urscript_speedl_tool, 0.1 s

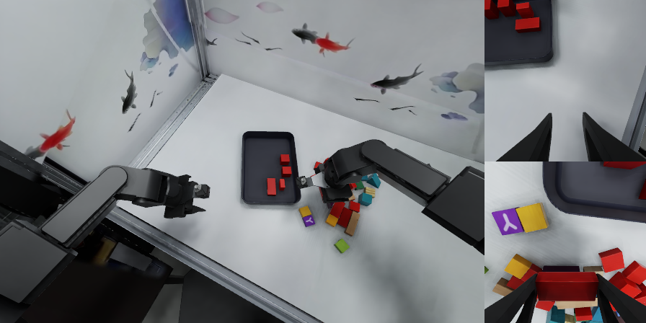R 250 618 240, 0 100 0, -10 1 100, 60. L -110 570 187, 57 82 6, -4 10 -99, 32. Base. Camera 682, 0 87 49, 100 0 0

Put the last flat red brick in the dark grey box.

speedl(in_tool([-0.005, 0.006, -0.009, -0.02, 0.01, 0.01]), a=5) # right
rq_move(115) # right
speedl(in_tool([0.000, 0.000, 0.000, 0.00, 0.00, 0.00]), a=5) # left
rq_move(169) # left
set_base([0.000, 0.000, 0.00])
